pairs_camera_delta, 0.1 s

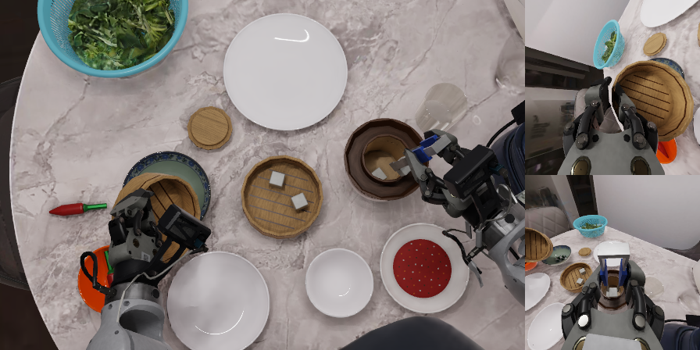R 226 -43 944, -64 -70 32, 76 -63 13, 35. L -179 36 955, -6 -82 56, 57 43 69, 5. Camera 1153, 0 -22 -98

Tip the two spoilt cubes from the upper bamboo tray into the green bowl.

R: position x=-21 y=-29 z=+4 rotation rx=-5.1 ry=+4.6 rz=+2.1 grip=-13 | L: position x=-30 y=+10 z=+3 rotation rx=-3.7 ry=+18.4 rz=-6.2 grip=-5
